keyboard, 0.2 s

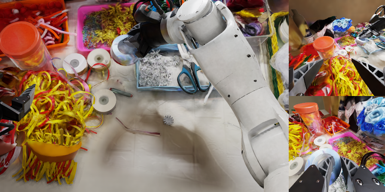R -42 716 458, -70 66 26, 38 4 93, 17. L -296 629 282, 27 56 78, 94 1 -34, 80. Camera 812, 0 93 37, 100 0 0

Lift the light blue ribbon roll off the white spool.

R> d71 r6 s24 i1 q3 x17
